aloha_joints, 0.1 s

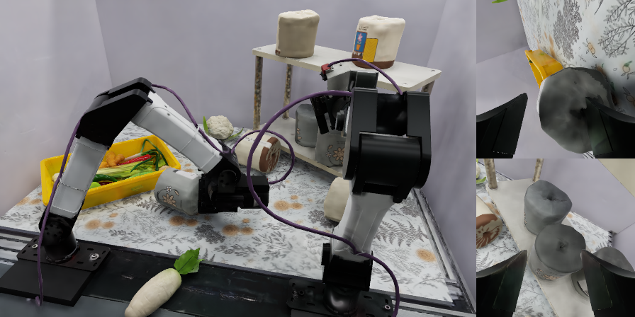R joints -1 73 45 17 -18 -22, 418 -280 236, 94 27 -19, 33 -89 32, 74. L joints -72 122 77 -52 -64 -1, 249 46 78, 84 34 -43, -44 -6 -90, 74. Camera -446 -198 597, 84 18 -52, 21 -98 0
[-1.249, 2.123, 1.352, -0.901, -1.110, -0.015, 0.81, -0.023, 1.281, 0.786, 0.293, -0.308, -0.392, 0.81]

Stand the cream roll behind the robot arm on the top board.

[-1.231, 2.070, 1.329, -0.838, -1.112, 0.021, 0.36, -0.024, 1.175, 0.716, 0.096, -0.306, -0.438, 0.81]
